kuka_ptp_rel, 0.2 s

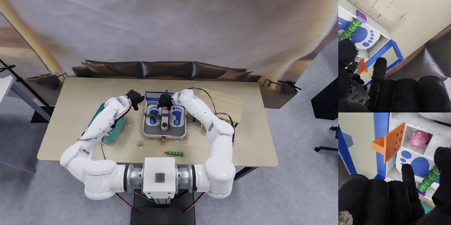R joints -32 -71 19 -52 -83 -41 -14, 563 -20 105, 0 -1 -100, -59 -80 1, 34, tips -47 -123 197, -25 -163 198, -42 -128 96, -29 -131 86, -8 -124 84. L joints 58 -46 -54 -103 54 -11 -38, 514 158 209, -7 -19 -98, 97 -25 -2, 35, tips -20 130 202, -13 170 188, -28 134 93, -16 135 89, 2 128 78. Camera -147 -24 1279, 49 -2 -87, -2 -100 1

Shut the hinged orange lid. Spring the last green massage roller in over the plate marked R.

R: PTP_REL {A1 -3.72, A2 4.94, A3 3.07, A4 -11.40, A5 5.08, A6 2.38, A7 10.10}
R: GRIP(37.7)
L: PTP_REL {A1 -3.25, A2 -4.78, A3 2.08, A4 2.53, A5 1.55, A6 1.44, A7 -2.86}
L: GRIP(37.6)
